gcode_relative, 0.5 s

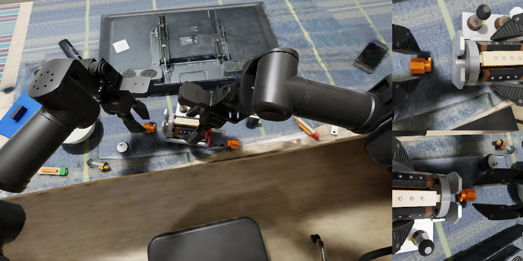R 464 7 52, 14 49 -86, 96 -29 0, 78. L 504 150 54, -7 -22 -97, -94 33 -1, 37. Camera 184 30 691, 38 -7 -92, -17 -98 0

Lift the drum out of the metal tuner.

T1 G91 G1 X0.4 Y0.1 Z-0.8 A-0.3 B0.0 C0.0 S30.0
T2 G91 G1 X0.1 Y0.2 Z0.2 A0.0 B0.0 C0.0 S38.8
